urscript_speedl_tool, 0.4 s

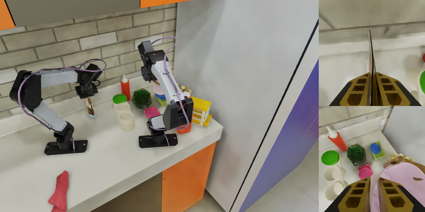R -25 558 923, 5 73 68, 99 -13 7, 11. L -400 705 967, -27 80 54, 88 -2 47, 7. Camera 848, 0 63 78, 100 -1 0

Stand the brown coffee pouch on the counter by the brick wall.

speedl(in_tool([-0.060, -0.160, -0.030, 0.77, 0.17, -0.79]), a=5) # right
rq_move(255) # right
speedl(in_tool([-0.001, 0.000, 0.001, 0.00, 0.00, 0.00]), a=5) # left
rq_move(255) # left
